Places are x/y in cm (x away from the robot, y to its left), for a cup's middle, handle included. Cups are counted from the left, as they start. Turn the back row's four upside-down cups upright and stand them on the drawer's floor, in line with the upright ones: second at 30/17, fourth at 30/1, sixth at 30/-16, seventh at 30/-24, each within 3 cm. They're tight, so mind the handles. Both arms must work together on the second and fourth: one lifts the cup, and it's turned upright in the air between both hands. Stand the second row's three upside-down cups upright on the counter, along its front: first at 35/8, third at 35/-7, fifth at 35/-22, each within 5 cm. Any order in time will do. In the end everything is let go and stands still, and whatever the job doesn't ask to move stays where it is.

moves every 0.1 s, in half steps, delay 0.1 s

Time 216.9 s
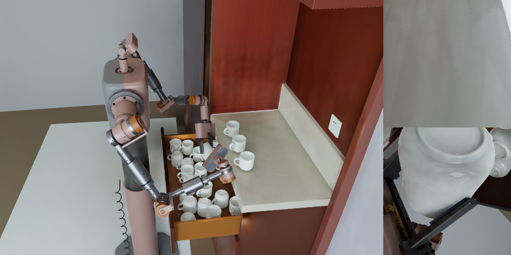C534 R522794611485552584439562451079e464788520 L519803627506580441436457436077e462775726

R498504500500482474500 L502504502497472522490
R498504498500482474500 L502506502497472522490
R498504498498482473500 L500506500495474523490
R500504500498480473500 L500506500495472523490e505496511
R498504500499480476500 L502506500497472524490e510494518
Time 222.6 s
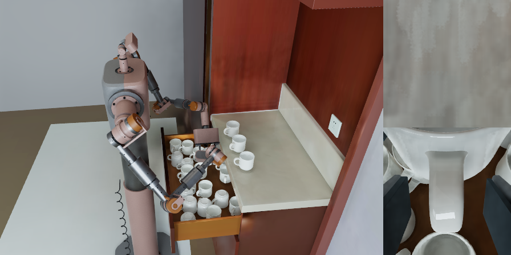C534 R520813618501579561600505492038e472783512 L522814630508574433599503516077e455780731

R500504502498498500463
R500502500498498500463
R500500500500500500484
R500498502500500500492
R500500500500500500492
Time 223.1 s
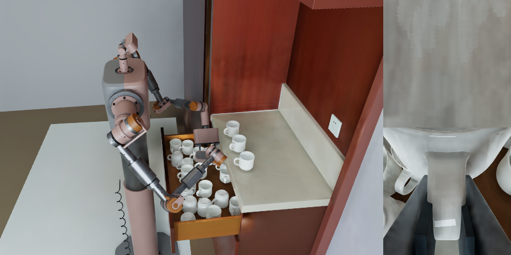C534 R520814618501579561600505493009e472783513 L522814630508574433599504516077e455780731

R500500500500500500492
hold
hold
hold
hold
L500500500500500500514
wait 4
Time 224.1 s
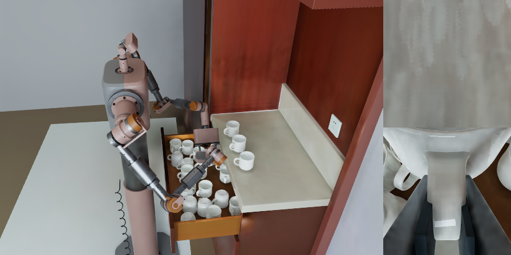C534 R520815617501580560600505493009e472783513 L522814630508573433599503516080e455780731

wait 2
L499490508
L498482516
L497482518
L497484522
L499486524
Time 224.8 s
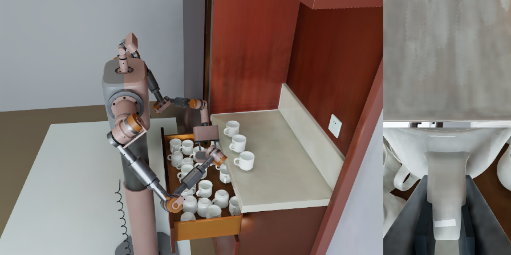C534 R520815617501580560600505493009e472783513 L521810632509573432599503516079e455780733

L498486526
L498486526
L496486526
L497490520
R498504498500518500492 L500498512
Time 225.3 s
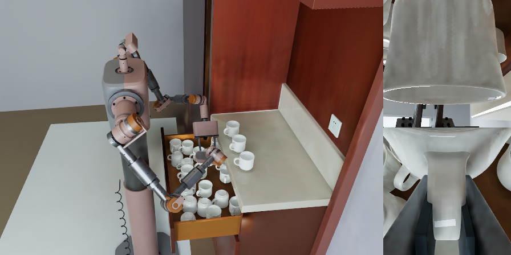C534 R520815617501580560600505493009e471783512 L521806638509573432599503516079e454780738

R499506496500534498492 L499502508
R495508493498536498492 L499504506
R495508493498536498492 L499504506
R497508493500536498492 L499504508
R495506493500536498492 L499504508
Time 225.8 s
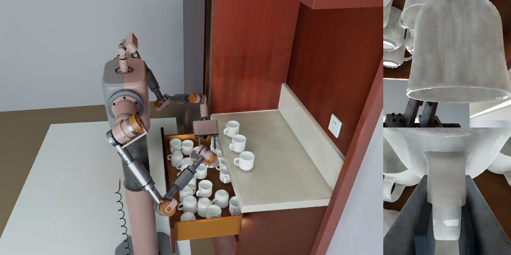C534 R521816616520580556592504462009e463787512 L521806640509573432599503516079e454780739

R495506493498538498492 L499502508
R495506495498538498492 L499504508
R495508495499536496492 L499504508
R493508495501536496492 L499504508
R493506495500536498492 L499502508e493504495
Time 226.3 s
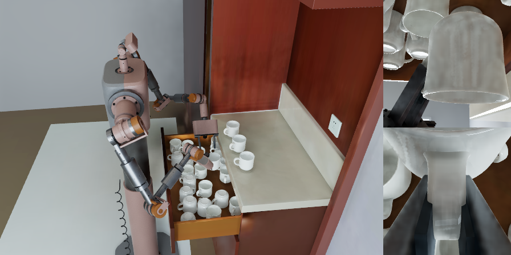C534 R520818614540580545573502431009e451792517 L521807642509573432599503516079e453780741

R493506495500536498492e444520551 L499502506e493506495
R492506497500536498492e444518555 L499504506
R493506495500538500492 L499504506
R493508495500538500492 L499504508
R494506497500538498492 L499502508
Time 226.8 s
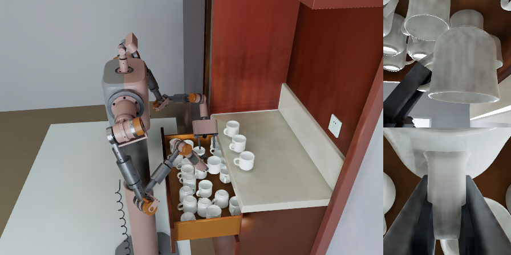C534 R518820612554579528544502410009e438796529 L520808644509573432599503516079e452781741

R496506497500536498492 L499504508
R494508497500536500492 L499504508
R497506495500538500492 L499504506
R501506496500538500492 L499502506
R504506499500536502492 L499502508
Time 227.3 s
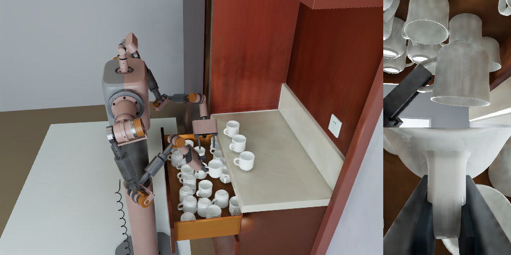C534 R518821610561579507508502400009e430797544 L520809646509573432599503516079e451781742

R508506497499536504492 L499504508
R516508498499534504492e532492545 L499504506
R524508501499532504492e551492538 L499504504
R522504501500520502492
R513510506503518492492 L500502502
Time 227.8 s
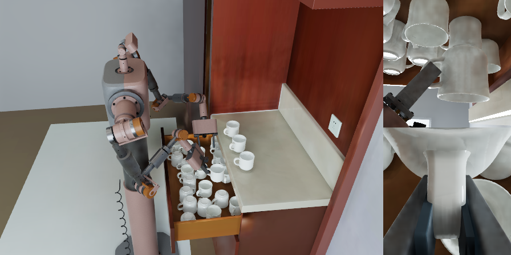C534 R521824610557581488477502403009e434795556 L520809647509573432599503516079e450782743

R509520505506526485492e506500499 L499502504
R505516505504516488492e520502489
R503516508503508492492
R507522507505512491492 L500502502
R505526507505512491492
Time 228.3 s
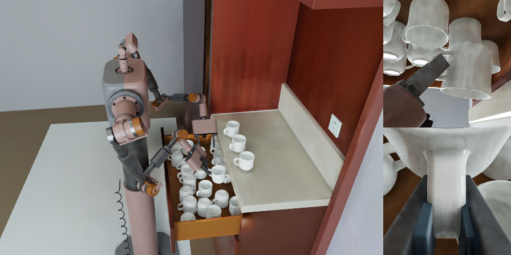C534 R524828611563576483461511408009e436795557 L520810647509573432599503516079e450782744

R503522505505510495492e520500489 L498502502
R508522503502504502492e538500485 L500502502
R516522500501500506492 L500502502
R516522498501502506492 L500502502
R514524500501502506492 L499502504
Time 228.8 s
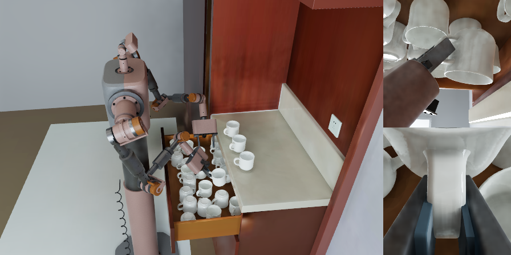C534 R525834613561577482456514411009e440794556 L520810648509573432599503516079e450782744

R519518497497496508492e540496486 L499504504
R523512491493490507492e550496477 L499504504
R528506488493488505492
R526504488493488503492 L500502502e497504493
R526502486492488499492 L500502502
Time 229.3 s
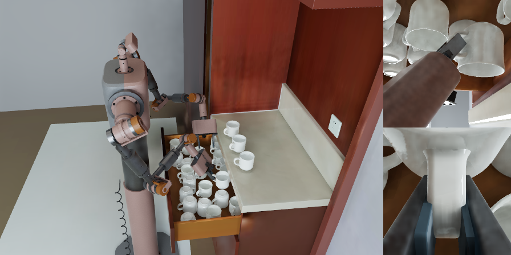C534 R530838612557580483462508408009e448793553 L520811649509573432599503516079e449782744

R528502486492488499492 L499504504
R518502490494492499492e531496480
R516502490496492499492e530496472
R524504487496484501492 L500502502
R528504486496484501492 L499502504
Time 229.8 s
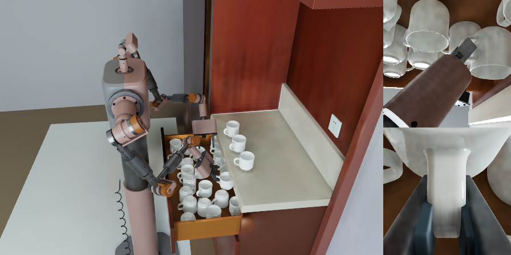C534 R536839609559580486472504404009e454793548 L519811649509573432599503516079e449782744

R522504485496488499492
R518510490498486500492 L500502502
R513516494498482502492
R511518492498484502492 L500502502
R511516493500486500492
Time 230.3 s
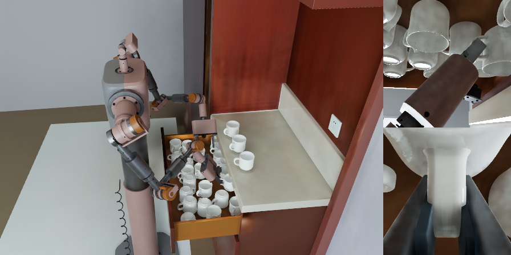C534 R540842607559580493487501401009e458792541 L519811649509573432599503516079e448783744

R509512493500488500492 L500502502
R507512497498490502492
R504512501498490502492 L500502502
R504512503500492500492
R504510501500492500492
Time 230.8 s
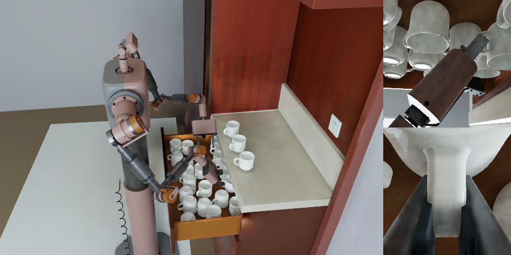C534 R542845607559581499497501400009e459792536 L519812650509573432599503516079e448783744

R504510501500492502492 L500500502
R504508501500494502492
R504508501
R502508500500496500492 L500502502
R502506500498494500492
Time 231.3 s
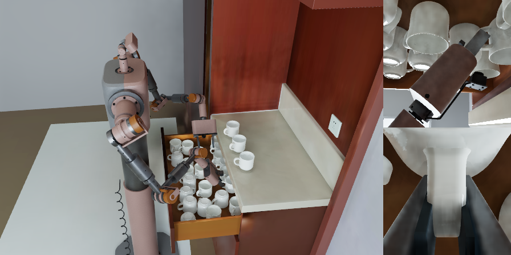C534 R543848608558581503503501400009e460792534 L519812650509573432599503516079e448783745

R502504500498496500492
R502504500
R502504500500496500492
R502504500
R502504500500496502492
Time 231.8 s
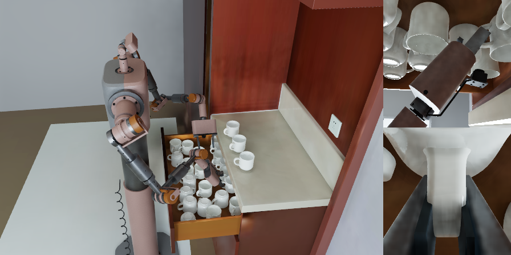C534 R543849609558581505507501400009e460792533 L519812650509573432599503516079e448783745

R500504502
R502504502500496500492 L500500502
R502504502
R502504500500496500492 L500502500
R500504500
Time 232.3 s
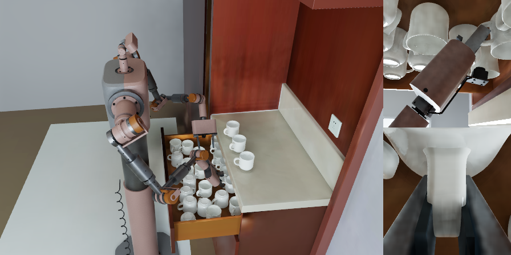C534 R543850610557582507511501401009e461791532 L519812650509573432599503516079e448783745

R502504500498496502492
R502502502
hold
hold
hold
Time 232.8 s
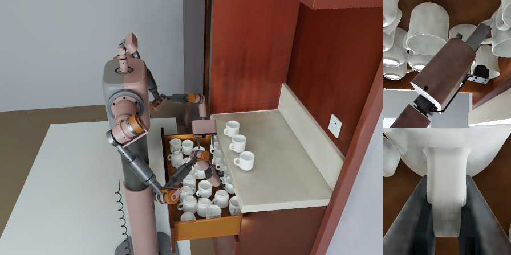C534 R543851610556583508513500401009e461791532 L519812650509573432599503516079e448783745

hold
hold
R500502500500498500517
R500502500500498500517
R500500500500500500507
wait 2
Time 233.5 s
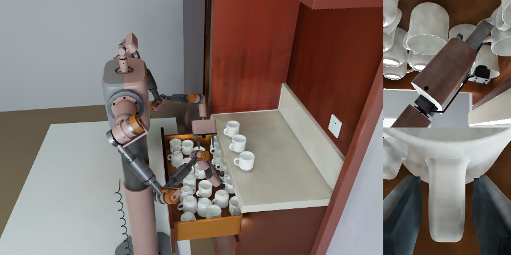C534 R543850610556582508513500401025e461791532 L519812650509573432599503516079e448783745

hold
R492488499
R484476498
R478470497
R479468495
R472460486500498498540
R465450479498496498540
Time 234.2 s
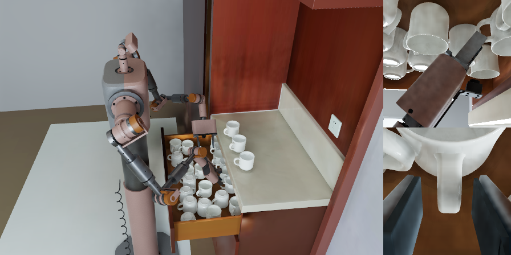C534 R539843609557582509514501401036e460791529 L519812650509573432599503516079e448783745

R467458461497492495532
R475468446497488493513
R478476442497488495500
R482484443501490496500e468492431
R485490447505490497500e464490430
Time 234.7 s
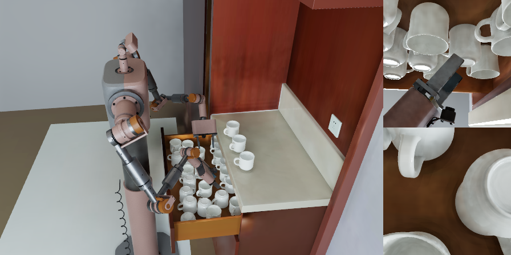C534 R532833598560579512523497403078e456790515 L519812650509573432599503516079e448783745

R488494454505490497500
R490496460503492496500
R494498475
R495500481500496500500
R495498481502496498500
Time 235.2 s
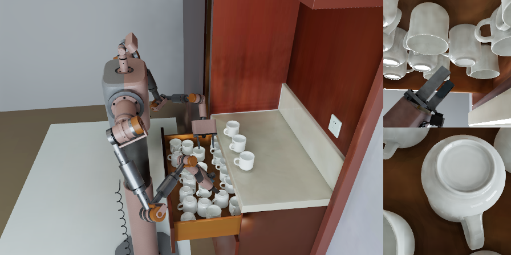C534 R530832588560578518529499404078e450787501 L519812650509573432599503516079e448783745

R497498481502496498500
R496500485
R496500485
R496500487500498498500
R496500487502496498500
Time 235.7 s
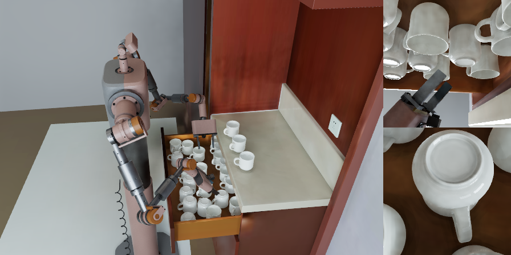C534 R529832585561577520532500405078e448785496 L519812650509573432599503516079e448783745

R495500489
R499500492e488500496
hold
hold
hold
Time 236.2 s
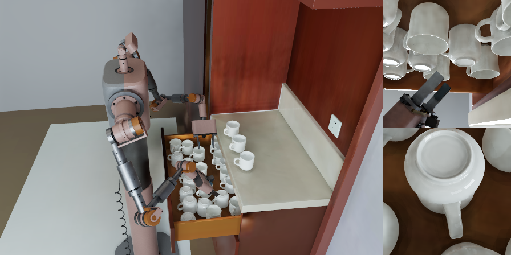C534 R528831582561576522533500406078e446784493 L519812650509573432599503516079e448783745

hold
R509518505
R519536511
R526546514
R528546514
R523538509
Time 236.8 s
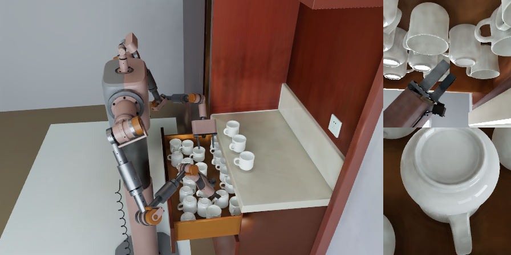C534 R532839585560577522533501406078e447786496 L519812650509573432599503516079e448783745

R517530508
R515526508
R511518506
R512514504
R512512504
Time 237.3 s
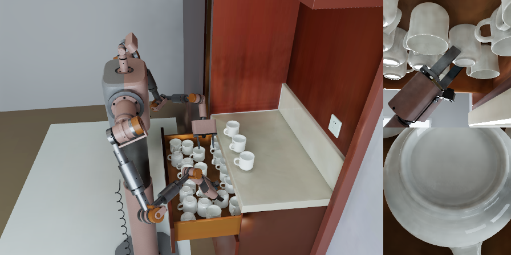C534 R536846587560577522533501406078e448787499 L519812650509573432599503516079e448783745

R508512503
R506508503
R506508503
R506508503
R506510503
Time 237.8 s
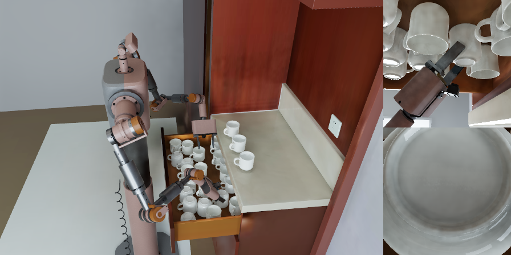C534 R538848587560577522533501406078e449787501 L519812650509573432599503516079e448783745

R506508503
R504502503
R500500500
R500500500500498500467
R500500500500498500467
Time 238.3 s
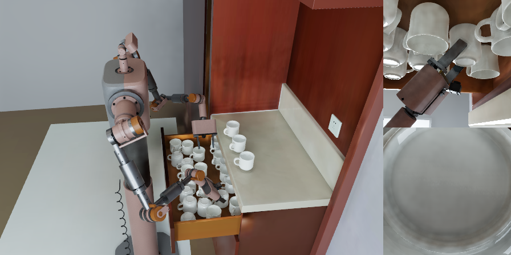C534 R539849588560577522534501406077e450787501 L519812650509573432599503516079e448783745

R500500500500500500471e493504505
R500500500500500500471e493504505
R500500500500500500471
hold
hold
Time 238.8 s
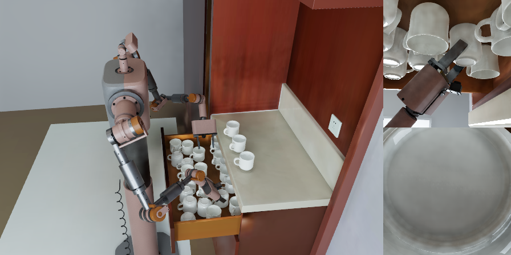C534 R539849588560577522534501406075e450787502 L519812650509573432599503516079e448783745

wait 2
R503476505
R507454507502500498490
R503434507
R497420506503500496490
R490410499500500498490
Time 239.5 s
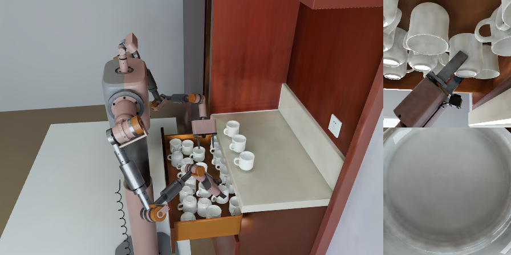C534 R539840589561576523534501406075e451787501 L519812650509573432599503516079e448783745

R485404494500500502490
R485416506502486500490
R483432520503474496490e507488479
R482452528505470495490e501488476
R481462534507468493490
